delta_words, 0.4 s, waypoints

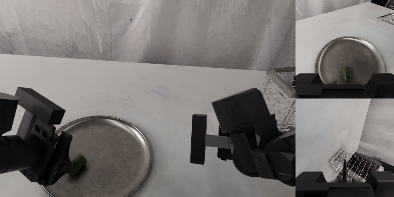R 283 342 335, 37 53 77, -3 -82 57, 36. L -149 418 289, 46 59 66, 82 -1 -57, 42. Camera 464, 5 62 78, 100 -8 0

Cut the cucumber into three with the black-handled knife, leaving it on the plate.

R right 14 down 5 away 6 tipaway 1 open 1 L right 13 down 12 ccw 5 open 1
